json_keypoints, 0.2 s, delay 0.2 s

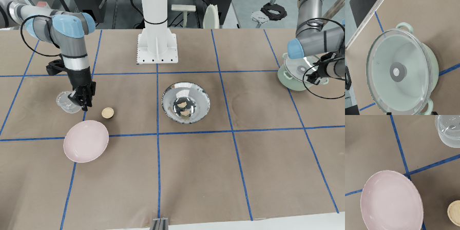R 528 -295 201, 44 -14 -89, -84 27 -46, 30. L 384 747 219, -56 32 -77, 67 -38 -64, 55. Camera 857 24 807, -41 6 -91, 6 100 3
{"right": {"points": [475.1, -277.8, 307.6, 549.0, -301.3, 212.7, 507.0, -288.0, 189.7]}, "left": {"points": [451.1, 709.3, 311.1, 408.7, 733.3, 195.2, 358.9, 761.3, 243.3]}}

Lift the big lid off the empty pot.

{"right": {"points": [475.3, -277.7, 307.8, 549.1, -301.2, 212.9, 507.3, -287.8, 189.9]}, "left": {"points": [468.0, 715.0, 276.2, 410.2, 746.2, 170.3, 370.4, 768.0, 219.8]}}
